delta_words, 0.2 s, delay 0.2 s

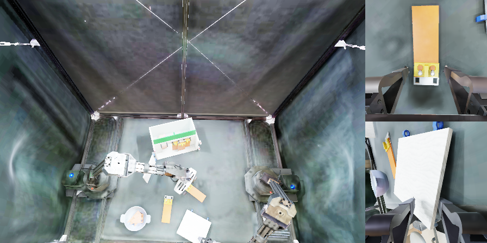R 123 1204 -54, -72 59 35, 53 81 -27, 31. L 54 1225 211, 15 98 -10, -61 1 -80, 60. Camera 1242, 1 89 46, 100 -2 0

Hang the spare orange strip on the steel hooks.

R down 6 away 4 tipaway 1 tipright 1 close 1 L down 2 tipaway 0 open 1
